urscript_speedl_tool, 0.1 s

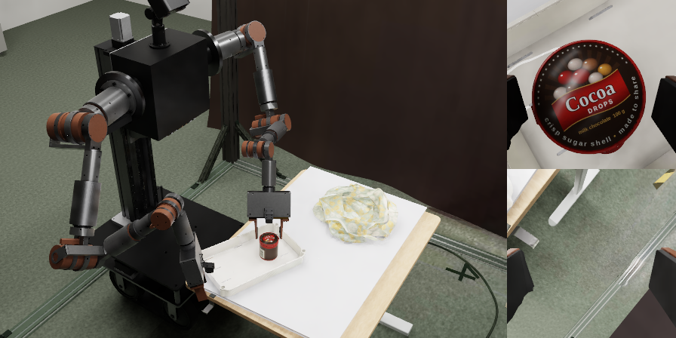R -149 1186 1129, 23 96 -15, 11 -18 -98, 72. L 51 1231 1412, 0 87 -50, -100 0 0, 72. Camera 1318, 0 56 83, 100 0 0

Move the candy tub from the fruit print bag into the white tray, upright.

speedl(in_tool([0.000, 0.000, 0.000, 0.00, 0.00, 0.00]), a=5) # right
rq_move(0) # right
speedl(in_tool([0.038, 0.008, -0.169, 0.00, 0.00, 0.00]), a=5) # left
rq_move(0) # left
